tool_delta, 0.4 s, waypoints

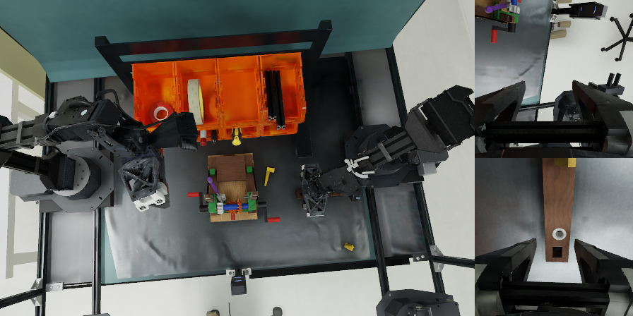R 215 1019 118, -1 100 0, 7 0 -100, 43. L -147 629 76, 26 87 -42, 25 -48 -84, 54. Camera 1043, 0 98 22, 100 0 0

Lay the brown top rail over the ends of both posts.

R500500512500500500499 L500500501501500500501
